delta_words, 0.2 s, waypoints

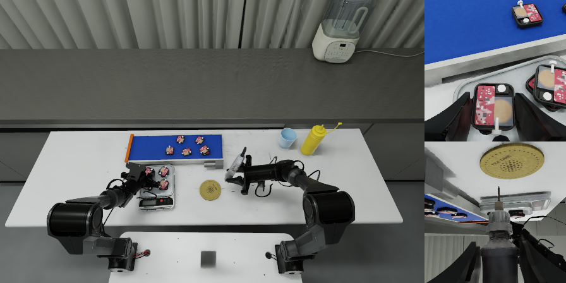R 66 805 396, -84 51 17, -19 0 -98, 33. L -276 871 441, 17 65 74, 96 4 -26, 36. Camera 933, 0 82 57, 100 0 0

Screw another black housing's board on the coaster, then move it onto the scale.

R right 0 tipaway 0 close 25 L down 4 tipnear 1 close 9
